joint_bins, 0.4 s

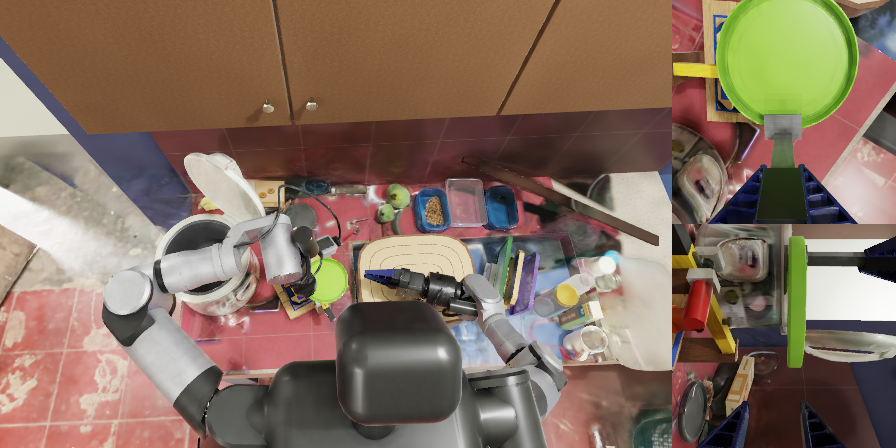R joints -19 -36 32 -67 33 -63 -123, 354 -48 184, 20 98 0, 0 0 100, 34. L joints -81 66 -60 -123 90 86 70, 313 123 287, 7 -12 -99, -86 -52 0, 22. Camera 8 49 1307, 41 -2 -91, -5 -100 -1

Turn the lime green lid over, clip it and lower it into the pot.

131 122 124 132 125 118 126 84 134 159 138 125 143 127 140 0
